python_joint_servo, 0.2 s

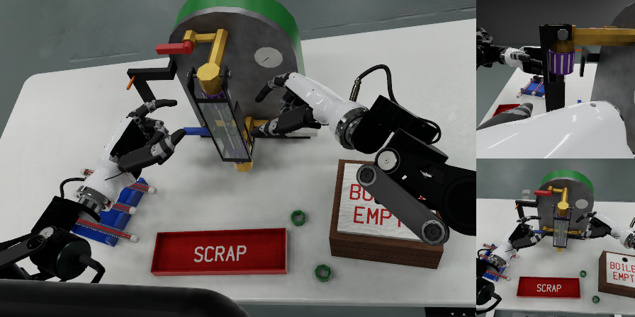R joints 43 -39 31 99 -60 -6 -12, 431 -64 184, 0 99 -17, 100 0 0, 53, tips -42 115 191, -42 184 204, -49 122 151, -69 128 142, -89 134 133. L joints -19 23 -35 -104 41 34 -14, 411 54 210, 40 -83 38, 91 40 -9, 60, tips 37 82 198, 40 174 210, 44 111 154, 66 116 149, 87 119 142. Camera 6 -209 714, 53 25 -81, 13 -97 -22
right.servo_j([0.749, -0.681, 0.537, 1.728, -1.040, -0.109, -0.204])
right.gripper.move(0.053)
right.move_thumb(-0.042, 0.115, 0.191)
right.move_index(-0.042, 0.184, 0.204)
right.move_middle(-0.049, 0.122, 0.151)
right.move_ring(-0.069, 0.128, 0.142)
right.move_little(-0.089, 0.134, 0.133)
left.servo_j([-0.329, 0.409, -0.607, -1.818, 0.711, 0.589, -0.250])
left.gripper.move(0.060)
left.move_thumb(0.037, 0.082, 0.198)
left.move_index(0.040, 0.174, 0.210)
left.move_middle(0.044, 0.111, 0.154)
left.move_ring(0.066, 0.116, 0.149)
left.move_little(0.087, 0.119, 0.142)

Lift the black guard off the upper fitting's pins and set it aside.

right.gripper.move(0.050)
left.servo_j([-0.332, 0.402, -0.606, -1.808, 0.722, 0.588, -0.237])
left.gripper.move(0.058)
